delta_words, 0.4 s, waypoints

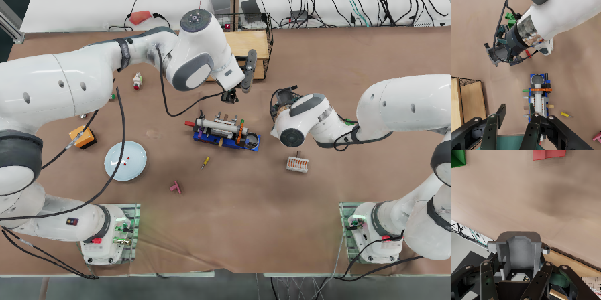R 236 909 538, 14 66 74, -91 38 -17, 67. L 23 739 466, 28 96 9, -20 15 -97, 43. Camera 1055, -2 94 33, 100 2 0

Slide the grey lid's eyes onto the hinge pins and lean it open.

R left 44 up 30 near 25 tipaway 13 ccw 18 tipright 20 close 40 L open 1
